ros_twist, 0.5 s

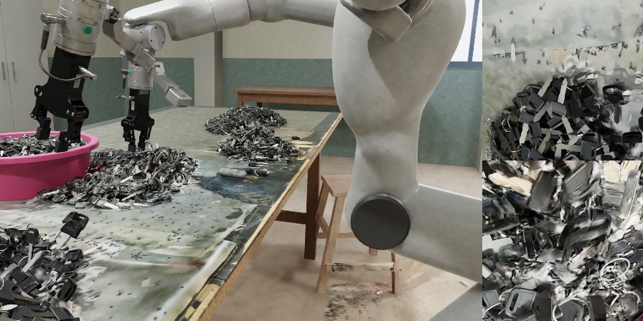R 574 -44 84, 9 4 -100, 18 98 5, 25. L 461 354 178, 38 -1 -93, -91 19 -37, 36. Camera -18 879 294, 32 -92 -23, -94 -33 1

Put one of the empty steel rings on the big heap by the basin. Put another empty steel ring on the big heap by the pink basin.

right_twist: {linear: {x: 0.000, y: 0.009, z: -0.023}, angular: {x: -0.01, y: 0.00, z: 0.00}}
right_gripper: {position: 0.014}
left_twist: {linear: {x: 0.000, y: 0.000, z: 0.000}, angular: {x: 0.00, y: 0.00, z: 0.00}}
left_gripper: {position: 0.036}
